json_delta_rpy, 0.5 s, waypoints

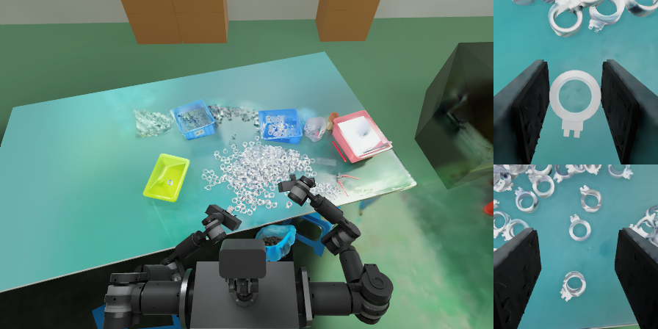R 545 -217 137, 42 7 -90, 16 -99 0, 40. L 425 85 55, 43 -23 -87, -55 -84 -5, 28. Camera -115 -24 1338, 55 2 -83, 1 -100 -2

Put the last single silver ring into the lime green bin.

{"right": {"position": {"x": 1.6, "y": 1.3, "z": 1.8}, "rotation": {"roll": -0.4, "pitch": 0.6, "yaw": -0.8}, "grip": 0.45}, "left": {"position": {"x": 107.6, "y": 152.2, "z": 24.5}, "rotation": {"roll": 7.9, "pitch": -0.3, "yaw": 7.1}, "grip": 0.25}}
